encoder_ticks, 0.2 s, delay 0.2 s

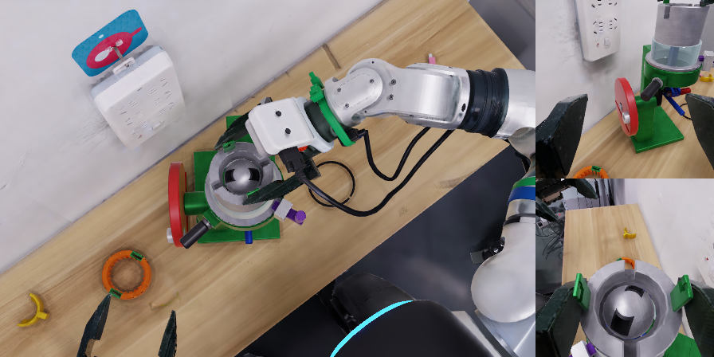R joints -69 -66 44 -15 67 33 36, 282 -17 298, 15 88 -46, 98 -17 0, 63. L joints 21 79 -13 -11 -64 -40 -32, 226 167 244, 62 -78 -5, -78 -62 0, 69. Camera 127 59 1050, 17 -12 -98, -60 -80 0
1264,1293,2548,1883,2806,2418,2453,63,2291,2951,1895,1919,1321,1588,1678,69

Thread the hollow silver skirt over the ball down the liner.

1322,1316,2582,1891,2747,2354,2439,51,2291,2951,1895,1919,1321,1588,1678,70
